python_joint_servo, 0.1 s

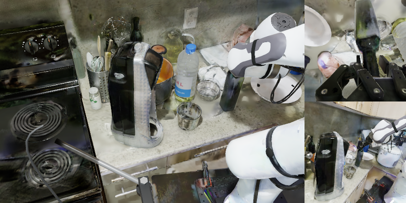R joints 2 -28 -17 -163 -7 169 -8, 466 -95 239, 55 -4 -83, 5 100 -1, 44. Camera -357 369 888, 71 -10 -70, -14 -99 1
arm.servo_j([0.029, -0.491, -0.294, -2.849, -0.117, 2.958, -0.132])
arm.gripper.move(0.044)

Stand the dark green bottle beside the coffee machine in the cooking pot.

arm.servo_j([0.035, -0.483, -0.298, -2.832, -0.104, 2.951, -0.131])
arm.gripper.move(0.004)
